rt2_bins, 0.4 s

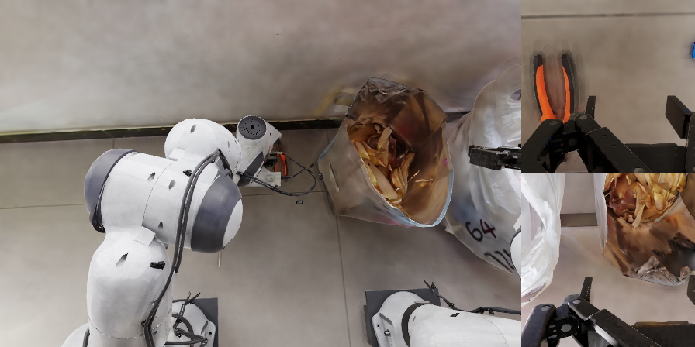R 352 -362 582, 47 -1 -88, 1 100 -1, 87. L 481 86 87, 0 0 -100, 1 100 0, 68. Camera 172 82 1163, 25 -1 -97, -4 -100 0

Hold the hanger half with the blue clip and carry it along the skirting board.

0 128 128 128 128 128 128 2 112 161 132 129 129 125 58
